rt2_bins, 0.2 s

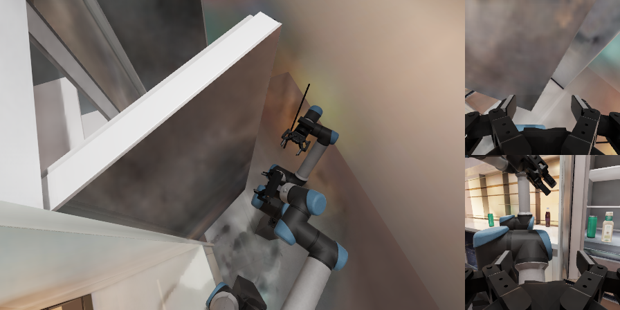R 130 -540 493, 19 98 0, 98 -19 -1, 83. L 201 -276 612, 67 -18 -72, -3 -98 21, 70. Camera 200 10 1546, 16 -35 -92, -91 -42 0

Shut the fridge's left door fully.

0 128 128 128 128 128 128 5 137 152 118 139 109 113 46
